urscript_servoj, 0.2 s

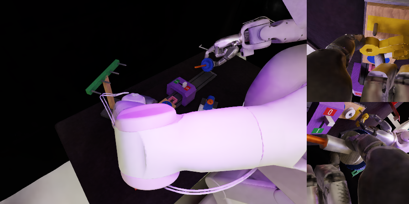R joints 75 -70 7 119 -76 9 -22, 410 -101 213, -3 57 -82, -100 6 8, 14, tips -53 -84 193, -47 -102 193, -28 -77 100, -9 -79 93, 10 -87 83. L joints 89 -54 -31 81 -108 -15 23, 441 220 64, -2 -19 -98, 79 -61 10, 25, tips -48 80 195, -49 115 197, -23 75 103, -3 77 97, 16 85 87. Camera 59 525 703, 52 -42 -75, -63 -78 -1
servoj([1.3074, -1.2180, 0.1305, 2.0825, -1.3184, 0.1492, -0.3841]) # right
rq_move(216) # right
set_thumb([-0.053, -0.084, 0.193]) # right
set_index([-0.047, -0.102, 0.193]) # right
set_middle([-0.028, -0.077, 0.100]) # right
set_ring([-0.009, -0.079, 0.093]) # right
set_little([0.010, -0.087, 0.083]) # right
servoj([1.5546, -0.9431, -0.5443, 1.4121, -1.8768, -0.2679, 0.3997]) # left
rq_move(189) # left
set_thumb([-0.048, 0.080, 0.195]) # left
set_index([-0.049, 0.115, 0.197]) # left
set_middle([-0.023, 0.075, 0.103]) # left
set_ring([-0.003, 0.077, 0.097]) # left
set_little([0.016, 0.085, 0.087]) # left

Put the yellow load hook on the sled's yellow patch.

rq_move(255) # right
servoj([1.5643, -0.9390, -0.5567, 1.3955, -1.8926, -0.2709, 0.4163]) # left
rq_move(255) # left
